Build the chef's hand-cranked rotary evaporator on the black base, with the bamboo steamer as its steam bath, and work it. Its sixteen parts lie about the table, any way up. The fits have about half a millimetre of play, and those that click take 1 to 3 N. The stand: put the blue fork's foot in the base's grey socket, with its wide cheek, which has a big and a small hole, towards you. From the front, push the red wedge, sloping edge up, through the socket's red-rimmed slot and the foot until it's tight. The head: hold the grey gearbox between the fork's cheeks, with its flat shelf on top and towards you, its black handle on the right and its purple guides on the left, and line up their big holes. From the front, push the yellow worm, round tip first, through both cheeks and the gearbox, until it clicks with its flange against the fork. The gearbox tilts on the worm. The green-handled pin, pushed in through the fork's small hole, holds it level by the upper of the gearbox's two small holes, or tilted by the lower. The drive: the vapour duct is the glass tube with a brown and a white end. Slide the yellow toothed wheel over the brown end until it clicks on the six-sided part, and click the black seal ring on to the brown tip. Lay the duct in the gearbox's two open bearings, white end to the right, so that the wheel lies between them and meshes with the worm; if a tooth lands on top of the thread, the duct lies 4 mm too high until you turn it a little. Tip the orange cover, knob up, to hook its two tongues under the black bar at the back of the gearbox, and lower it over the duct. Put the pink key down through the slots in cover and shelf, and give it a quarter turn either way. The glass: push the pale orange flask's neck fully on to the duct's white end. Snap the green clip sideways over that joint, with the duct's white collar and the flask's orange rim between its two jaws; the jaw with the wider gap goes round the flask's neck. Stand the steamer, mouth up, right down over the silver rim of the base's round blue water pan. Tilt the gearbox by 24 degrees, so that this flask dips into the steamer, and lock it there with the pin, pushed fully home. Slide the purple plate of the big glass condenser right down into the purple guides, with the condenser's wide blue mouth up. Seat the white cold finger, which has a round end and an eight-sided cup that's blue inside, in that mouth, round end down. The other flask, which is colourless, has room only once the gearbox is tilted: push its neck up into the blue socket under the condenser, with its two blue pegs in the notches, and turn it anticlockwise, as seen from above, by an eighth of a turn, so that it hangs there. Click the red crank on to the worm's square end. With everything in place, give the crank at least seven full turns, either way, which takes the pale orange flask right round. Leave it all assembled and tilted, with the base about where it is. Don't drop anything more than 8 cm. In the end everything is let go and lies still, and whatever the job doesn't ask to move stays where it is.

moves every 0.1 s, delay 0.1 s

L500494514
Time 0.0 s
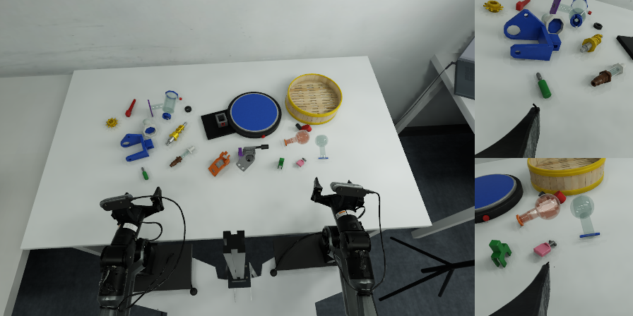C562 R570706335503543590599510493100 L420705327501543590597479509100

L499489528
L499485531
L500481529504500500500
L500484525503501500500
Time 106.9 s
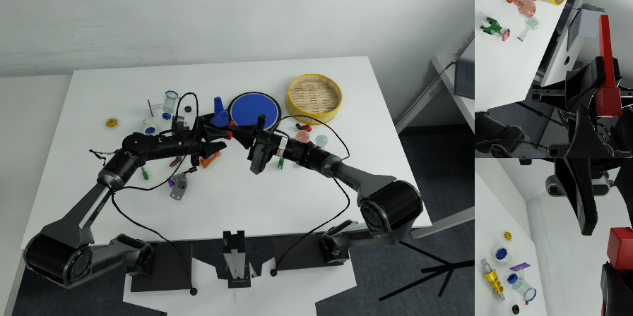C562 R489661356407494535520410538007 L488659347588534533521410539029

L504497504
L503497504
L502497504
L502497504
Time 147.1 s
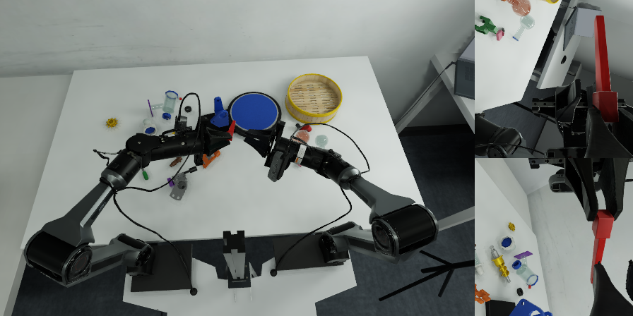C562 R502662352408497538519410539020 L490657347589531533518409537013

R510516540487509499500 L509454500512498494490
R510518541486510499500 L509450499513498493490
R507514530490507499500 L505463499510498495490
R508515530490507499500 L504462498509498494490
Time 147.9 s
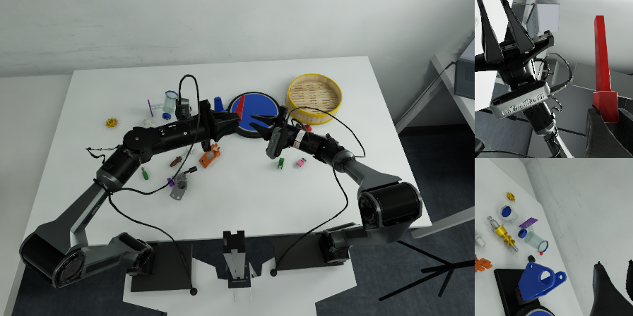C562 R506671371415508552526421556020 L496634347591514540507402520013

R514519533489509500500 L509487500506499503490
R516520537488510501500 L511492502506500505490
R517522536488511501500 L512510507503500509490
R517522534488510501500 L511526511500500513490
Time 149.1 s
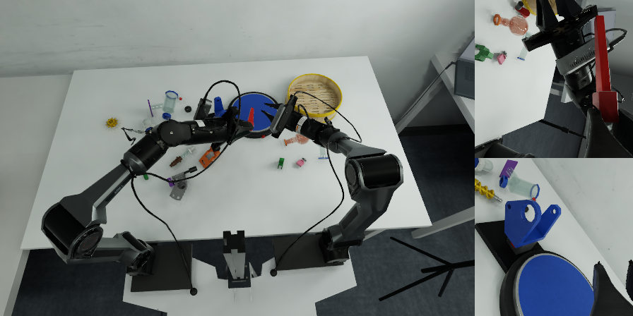C562 R519688395430526566544442569020 L504659354580549535543413523013

R510510515495505500500 L499540511500500517490
R509510513496505500500 L498537511500500516490
R506508509497503499500 L496537512500500517490
R503506506 L495538512501501518490
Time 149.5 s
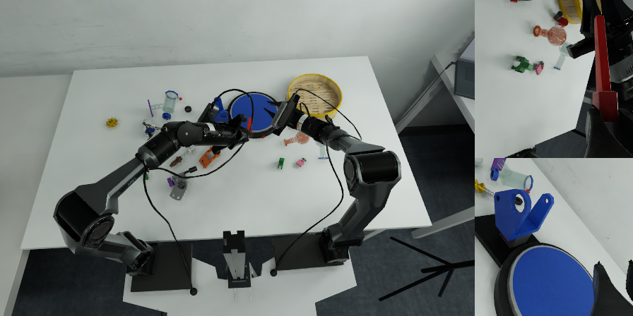C562 R521690398432528568547446569020 L503672357569564533558423526013

R502504505 L494535512501501517490
R502504505 L493535512502500517490
R502504504 L491536513502500518490
R502504504 L492532513503500516490
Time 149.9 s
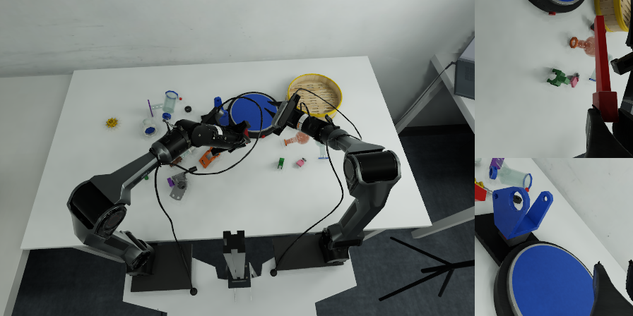C562 R521690399432528568547446569020 L501686360556576532572436527013

R501503503 L490533514503500517490
R501502502 L488534516504500519490
L490528514504500516490
L487529516505500517490
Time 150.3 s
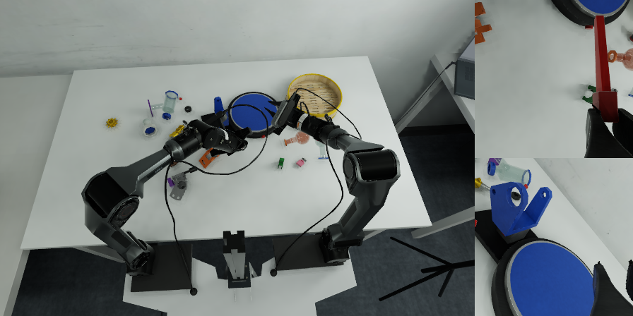C562 R522691400433529568547446569020 L497698363540586532583451527013

L486530517506500518490
L489523515505501515490
L487525517506501517490
L486527520508501519490
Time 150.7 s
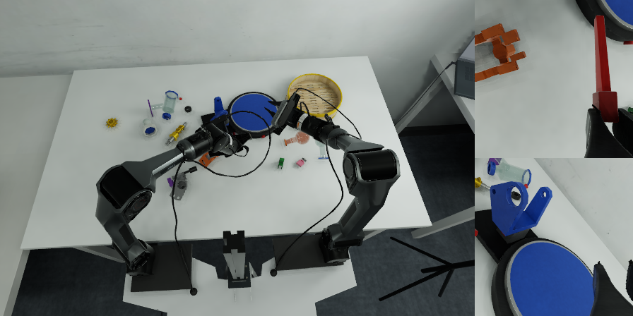C562 R522691400433529568547446569020 L494707366527590534590464525013

L490518516507501515490
L489518517508501515490
L489518519508501515490
L491512516507501512490
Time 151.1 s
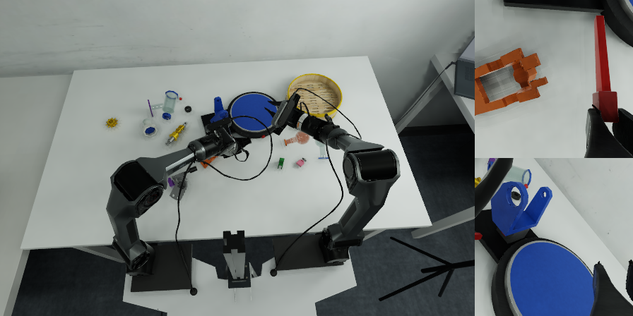C562 R522691400433529568547446569020 L490716371509591539596481522013

L491512517508502512490
L492510517508502512490
L495507515507502510490
L495506515507502509490
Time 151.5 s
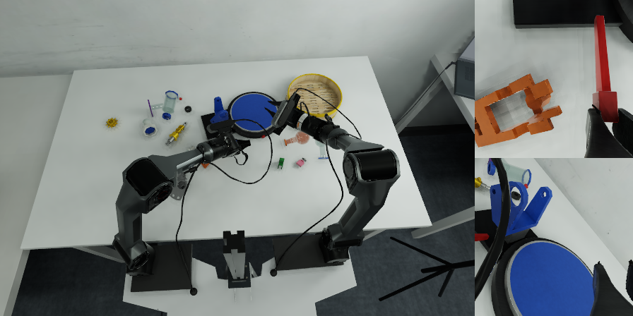C562 R522691400433529568547446569020 L488721374500590544598490520013

L495503515506502507490
L495503515506501507490
L496500512505501505490
L495498511504500504490
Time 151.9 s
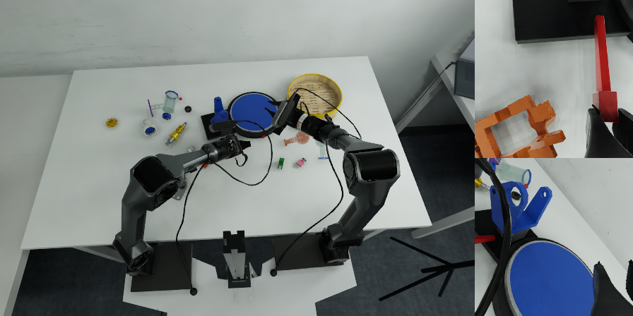C562 R522691400433529568547446569020 L486724377495588547598497518013

L495497511504500503490
L495496512503500502490
L493496514503500502490
L493496513503500502490
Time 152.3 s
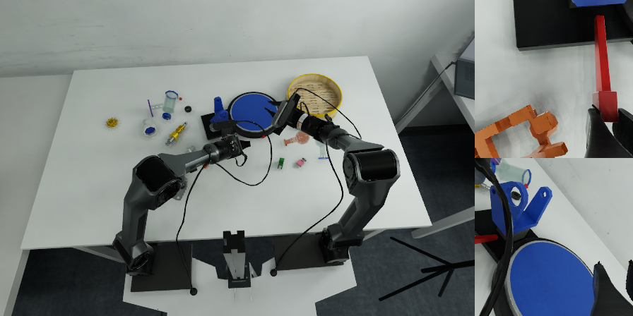C562 R522691400433529568547446569020 L486725379493587549598498517013

L494496511503500502490
L496496509503500501490
L497495508
L497495508
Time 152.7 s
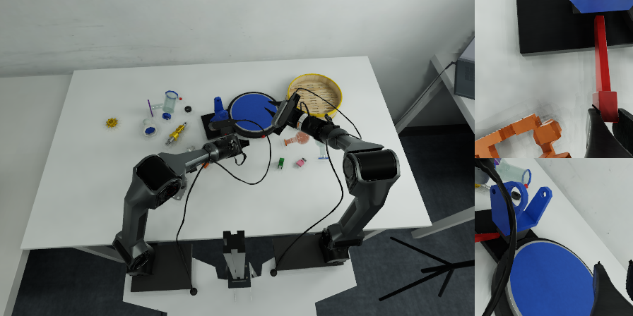C562 R522691400433529568547446569020 L485725380492587549598499517013

L497495507
L498496506
L499497504
L499498502
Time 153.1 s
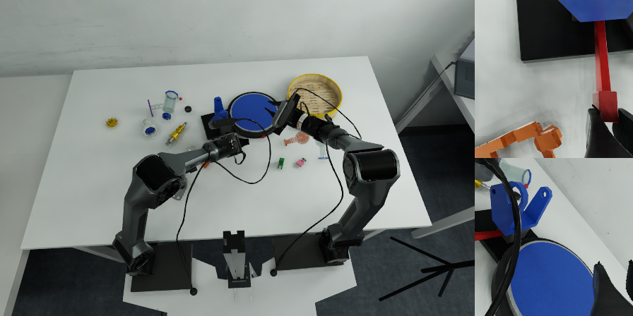C562 R522691400433529568547446569020 L484724381492586551599500517013

L500499501
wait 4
L500500501
L499500502
L499500504
L498501505
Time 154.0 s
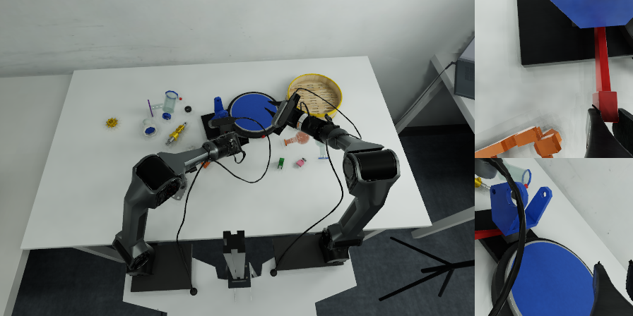C562 R522691400433529568547446569020 L484724382492585551598499518013

L498501504
L498502501
L496502501
L495501501
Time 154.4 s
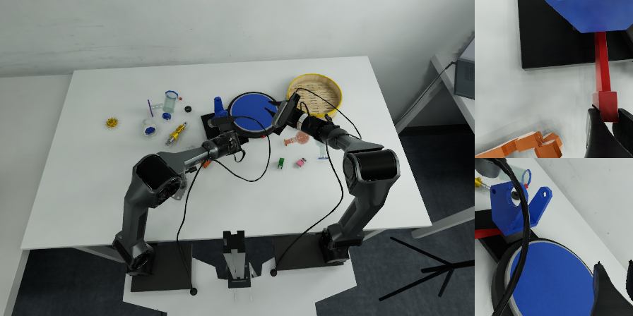C562 R522691400433529568547446569020 L484724383492585551598499517013

L494502501
L493502501
L496502501499498501490
L499501501499496501490
L501500502499494501490
L504500503500493501490
L505500503500492500490
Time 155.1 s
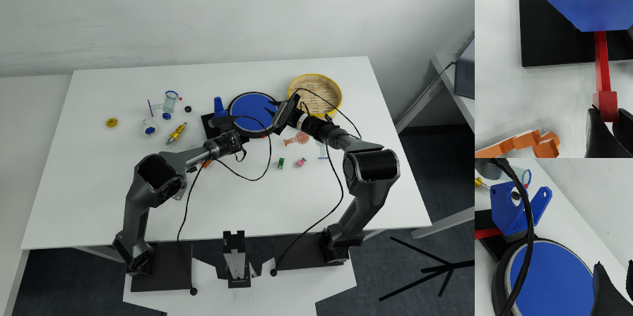C562 R522691400433529568547446569020 L485724383489586550598500522013

L506501504500492500490
L503501503500495500490
L501501503
L499501502
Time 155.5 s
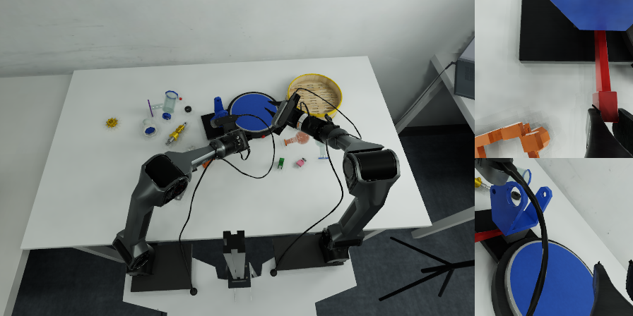C562 R522691400433529568547446569020 L486724383486586549596500528013

L499501502
L499501502
L499501502
L499500502
L499500502
L499500502
L499500502
L499500502
L499500502
hold
L497500499500502500490
L495500496500506500490
L494500494500509500490
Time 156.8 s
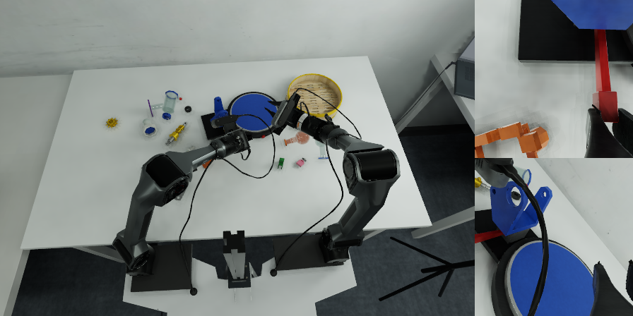C562 R522691400433529568547446569020 L486725383486586549596500527013

L494499492500510500490
L496498492500508500490
L500498492499505499490
L502498492
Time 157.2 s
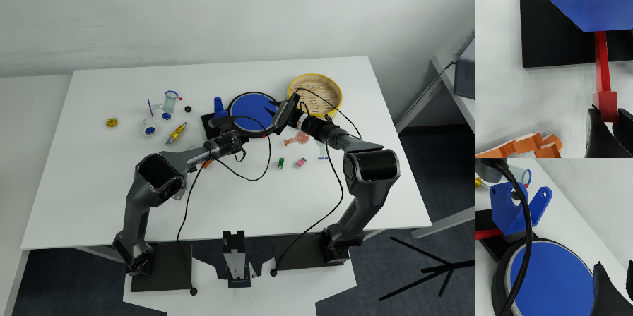C562 R522691400433529568547446569020 L484725383490586551598500519013

L502498492
L502499492
L503499492
L502500493
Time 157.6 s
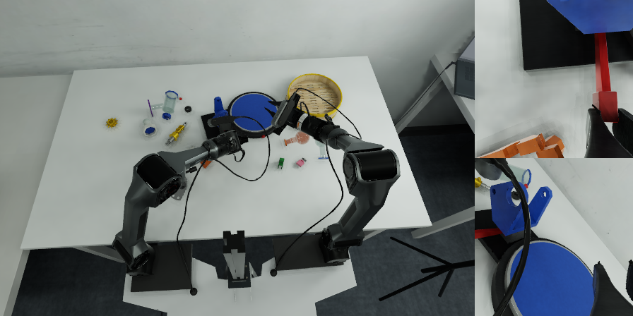C562 R522691400433529568547446569020 L484724383491586551598500518013

L501501494
L501501495
L502501497
L502500498
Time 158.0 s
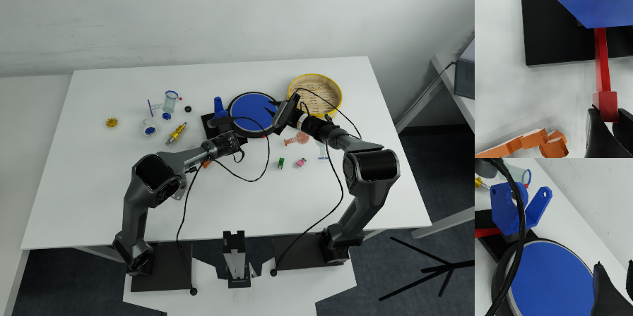C562 R522691400433529568547446569020 L483724382491586550598500518013

L502499499
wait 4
L501499502
L501499503
L501499504
L500499506
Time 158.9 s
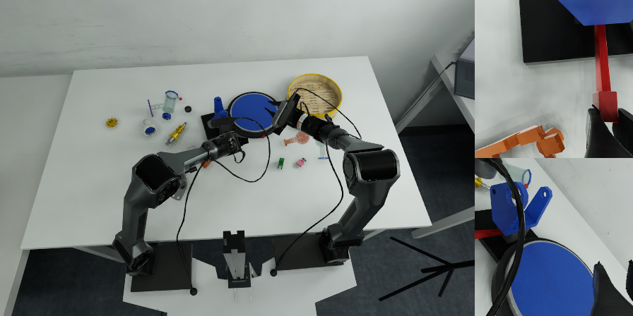C562 R522691400433529568547446569020 L484724382492586550598499518013

L499500506
L498501505
L496502505
L495502504
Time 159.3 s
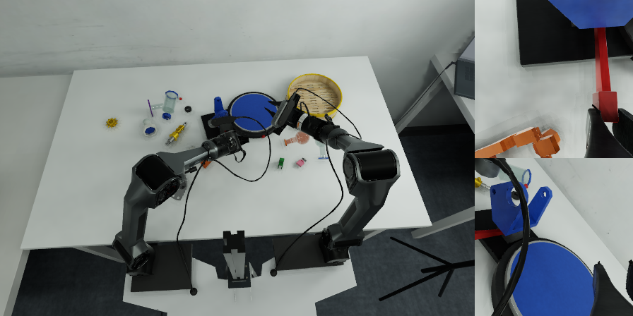C562 R522691400433529568547446569020 L484724382492586550598498518013

L494502504
L493502503
L496502503499498501490
L500502503499496501490
L502501504500494501490
L503502505500492501490
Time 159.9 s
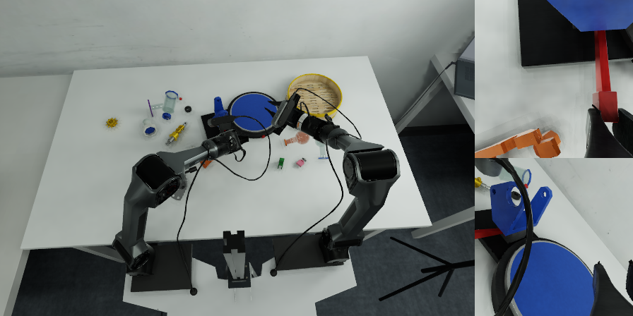C562 R522691400433529568547446569020 L485723383491586550598498520013

L504503504500492501490
L505503504499492501490
L503502503499494501490
L500502503500497501490
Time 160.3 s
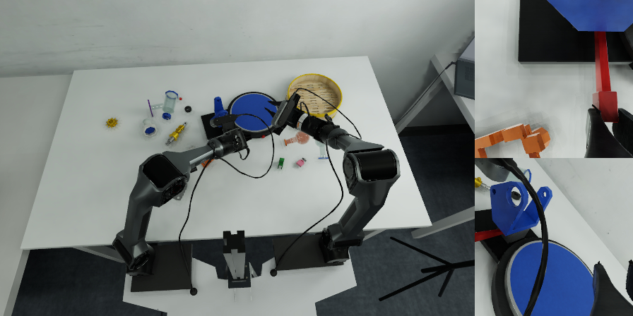C562 R522691400433529568547446569020 L487723384487586549596498528013

L499502503
L498503503
L498503503
L498503503
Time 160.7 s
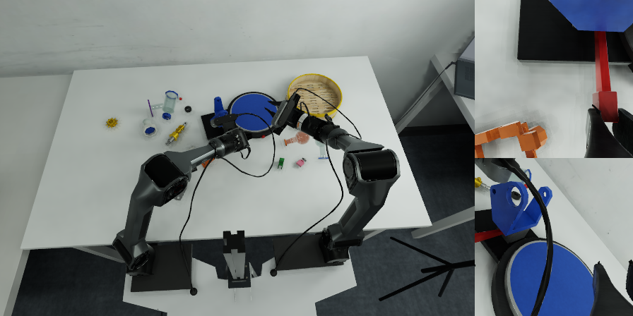C562 R522691400433529568547446569020 L487724384487586549596498529013

L499502503
L499501502
L499500502
L498499502
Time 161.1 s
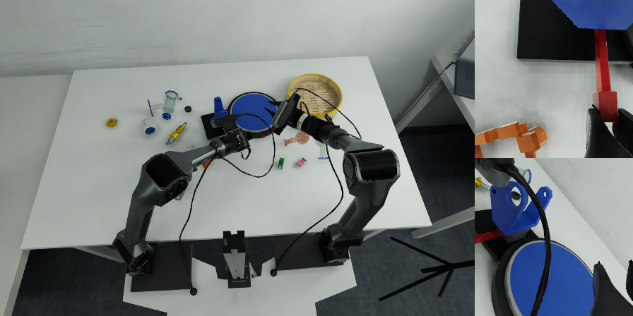C562 R522691400433529568547446569020 L487724384486586548596499529013

L498499502
L499499502
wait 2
L498499498500503500490
L497500496500506500490
L495500494500509500490
L495500492500510499490
L497499493500508499490
L499499495500505499490
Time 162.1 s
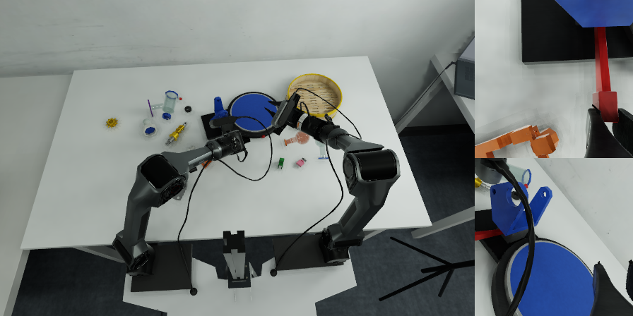C562 R522691400433529568547446569020 L484725382489586550598501520013

L500499496
L501499497
L501499497
L501500497
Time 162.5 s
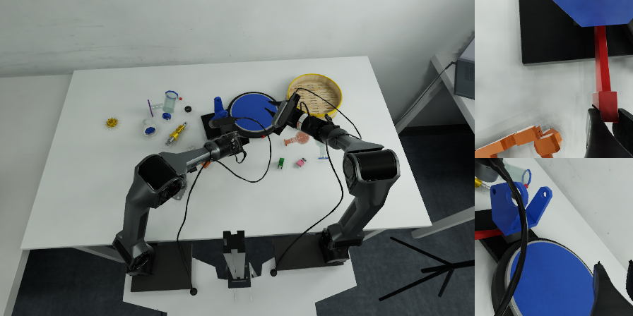C562 R522691400433529568547446569020 L484724382490586551598501518013

L500500497
L500500497
L500501498
hold
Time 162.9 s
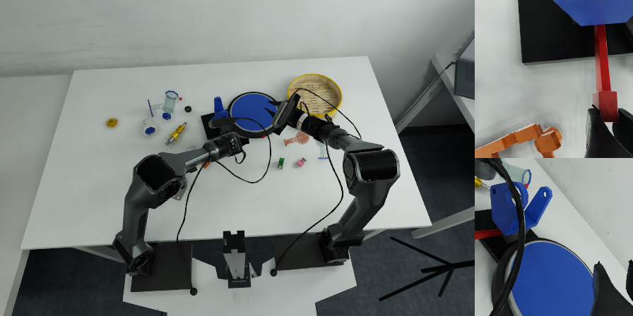C562 R522691400433529568547446569020 L484724381491586551598500518013

hold
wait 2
L500500502
L500499504
L500499505
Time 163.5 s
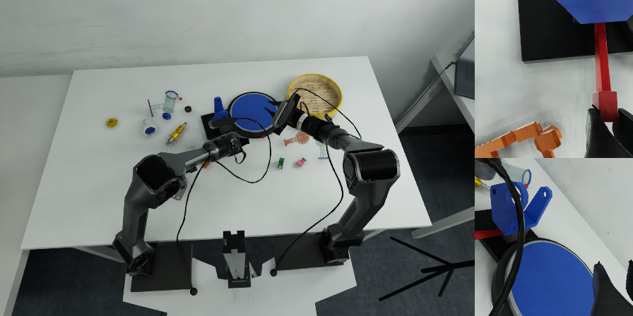C562 R522691400433529568547446569020 L484724381491586550598500518013

L500499506
L500500506
L499500504
L499501503
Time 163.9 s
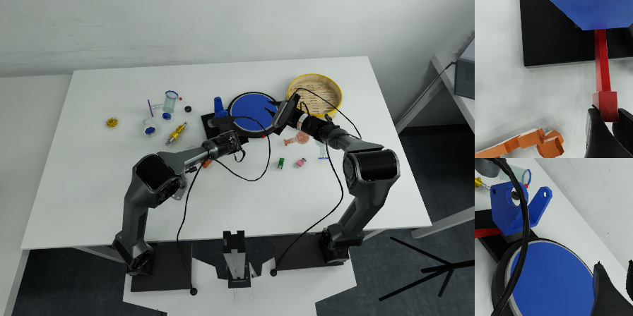C562 R522691400433529568547446569020 L483724383491586550598500518013

L499501502
L498501502
L497501502
L500501502499498500490
L502500502499496500490
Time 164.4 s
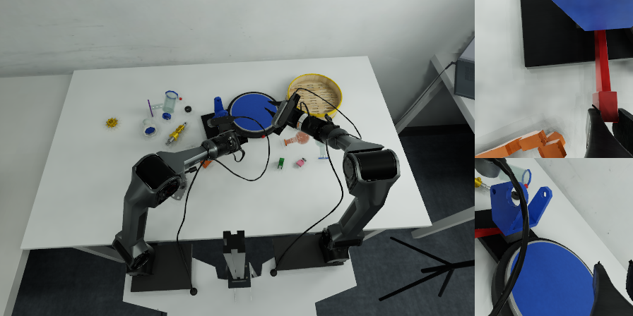C562 R522691400433529568547446569020 L483724383491586550598500518013

L505499503500494500490
L506500503500493501490
L506501503500492501490
L507502501500491501490
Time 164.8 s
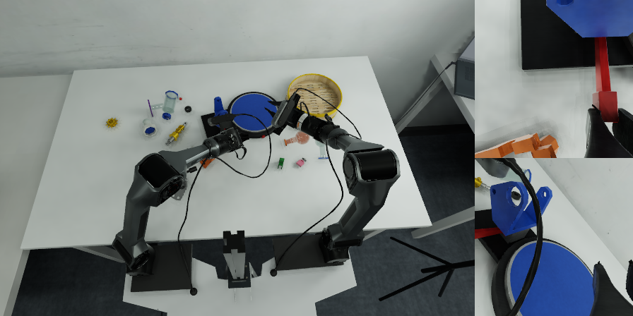C562 R522691400433529568547446569020 L484723384490586550597498523013

L506502499500494501490
L504502498500496501490
L503501498
L502501498
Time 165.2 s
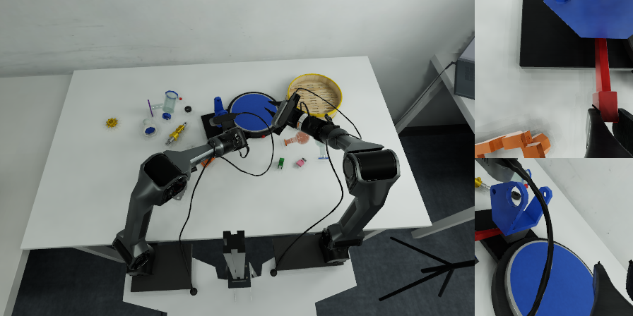C562 R522691400433529568547446569020 L486724385487586549596499529013

L502501498
L502502498
L502502498
hold
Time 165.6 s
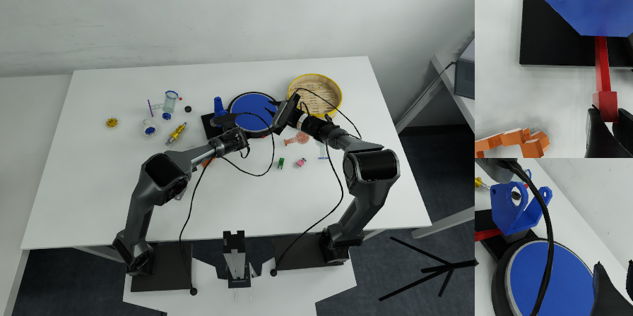C562 R522691400433529568547446569020 L486724384486586549596499529013

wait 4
L499500503
L498500504
L497500505
L497500506
L497500507
L497500508
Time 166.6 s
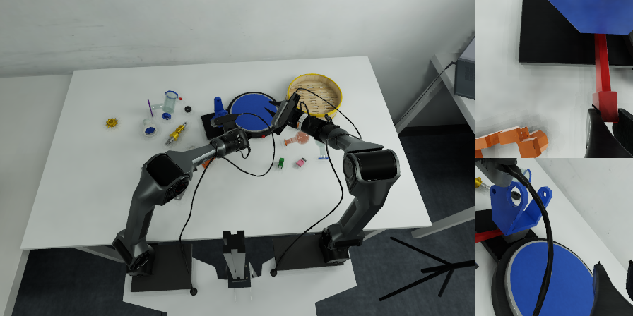C562 R522691400433529568547446569020 L486724385485586548595500530013

L498500506
L498500505
L498500503
L498500503
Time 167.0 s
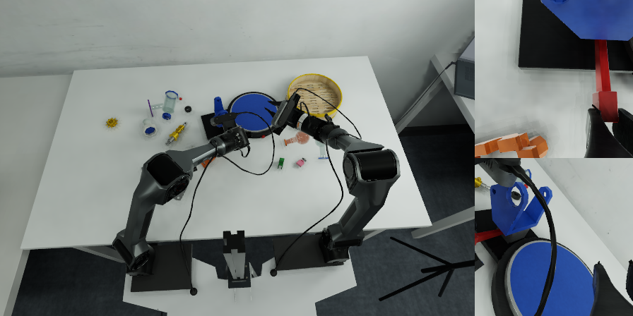C562 R522691400433529568547446569020 L486724386485586549595500530013

L498500503
L498500503
L499500502
hold
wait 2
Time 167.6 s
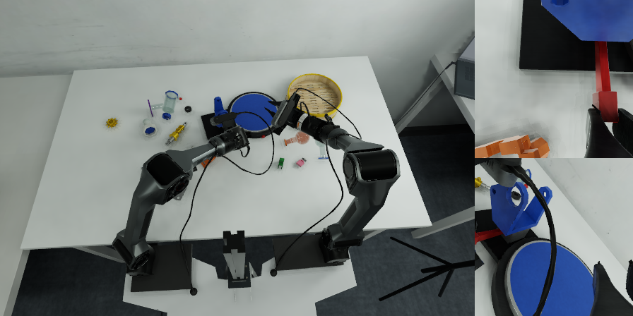C562 R522691400433529568547446569020 L485724386485586549596500529013

L498501505
L497501510501500499490
L496501513
L496501512
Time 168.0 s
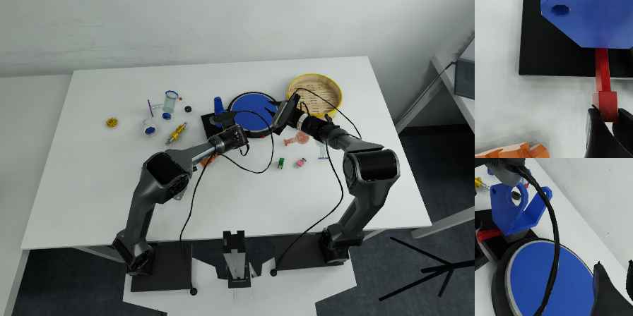C562 R522691400433529568547446569020 L485724388485586549596499529013

L497501510
L497501509
L497501508
L498501508
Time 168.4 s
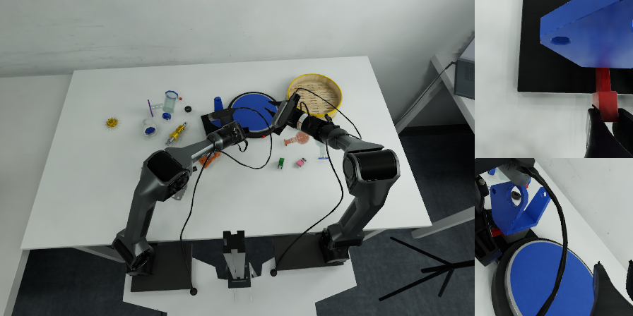C562 R522691400433529568547446569020 L484725392486586550596499529013

L498500507
L498500505
L499500502
hold
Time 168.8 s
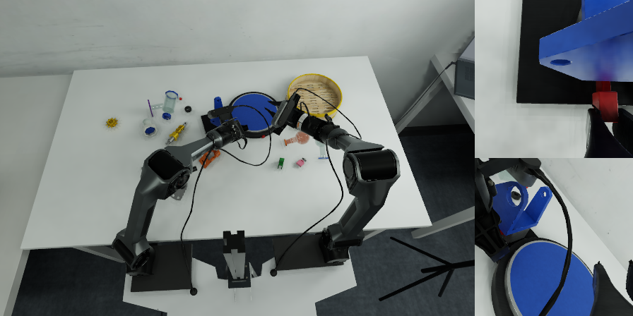C562 R522691400433529568547446569020 L483725394486586549596499529013

hold
hold
L499499503
L497499506
L497499508
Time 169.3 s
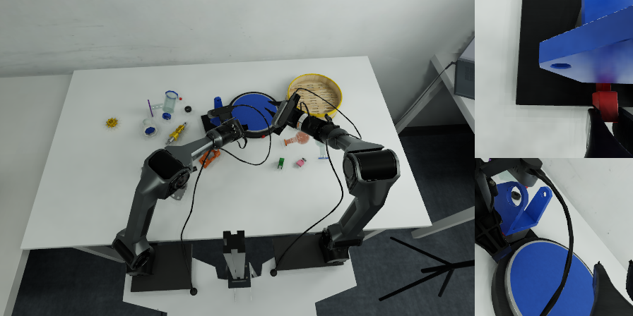C562 R522691400433529568547446569020 L483725395486586549596499529013

L497499509
L497498509501500500490
L496496509502500500490
L496495508
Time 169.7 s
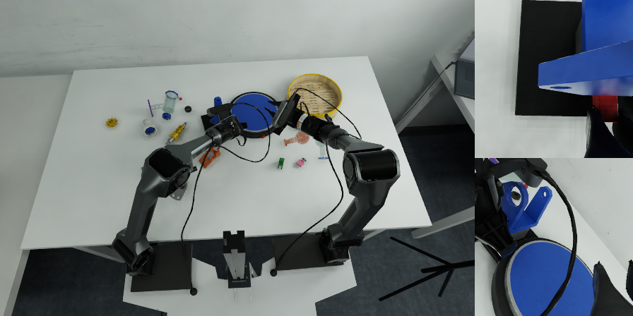C562 R522691400433529568547446569020 L482725396486586549596499529013

L495496507
L495496507
L497497505
L499498502
L501499500501500500490
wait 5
L499499501500500500514
L500499501500500500513
L500499501500500500511
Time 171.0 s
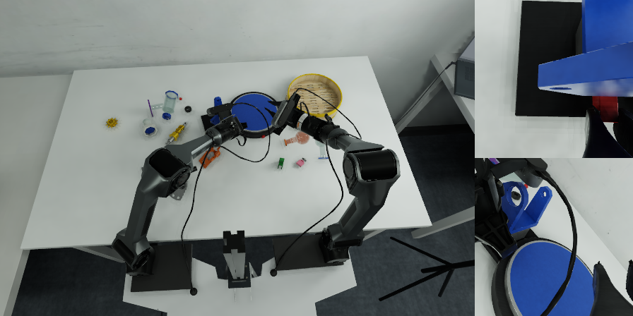C562 R522691400433529568547446569020 L482725396486586549596499529019

hold
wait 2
L501497496
L502494492
L502483486
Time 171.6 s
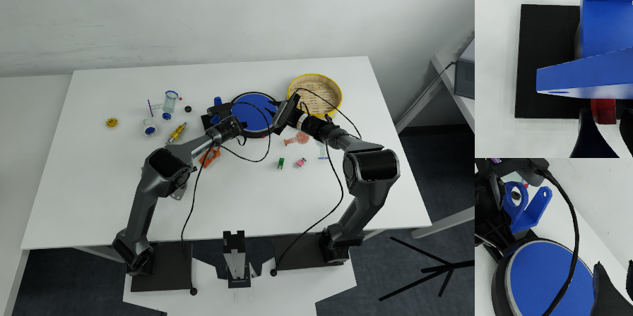C562 R522691400433529568547446569020 L482724397486585550596499529025

L503474481
L503480482
L502491487
L501500491
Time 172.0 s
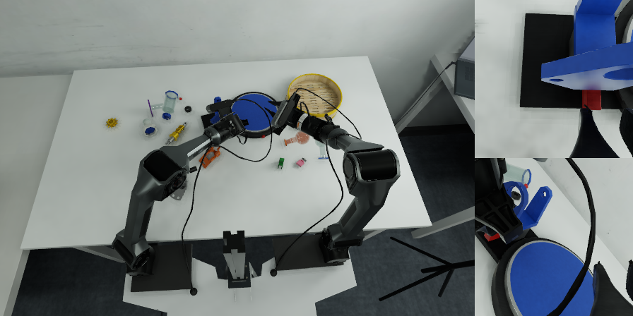C562 R522691400433529568547446569020 L483717394487585551596497529025

L500504493
L500504493
L500503493
L500503494
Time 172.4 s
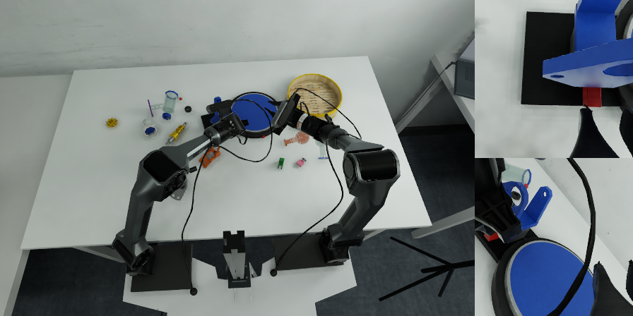C562 R522691400433529568547446569020 L483717394486585551596498529025

L501501496
hold
hold
hold
